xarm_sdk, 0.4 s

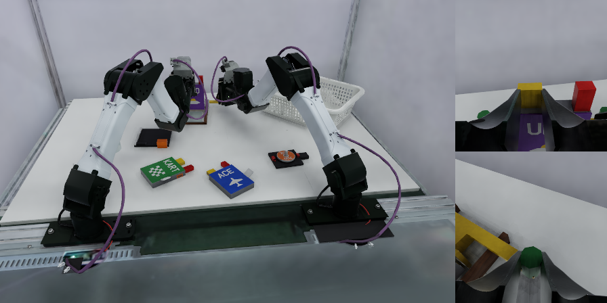R 624 -54 54, 91 38 -14, 39 -92 0, 22. L 578 72 151, 94 -11 32, -11 -99 1, 24. Camera -575 52 607, 82 -9 -56, -11 -99 0
right.set_servo_cartesian([623.8, -53.7, 54.2, -179.3, -82.1, 22.1])
right.set_gripper_position(200)
left.set_servo_cartesian([578.1, 72.4, 150.6, 1.0, -71.1, 172.6])
left.set_gripper_position(220)

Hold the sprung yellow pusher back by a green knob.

right.set_gripper_position(0)
left.set_servo_cartesian([576.5, 73.6, 138.2, -0.1, -72.3, 173.6])
left.set_gripper_position(0)
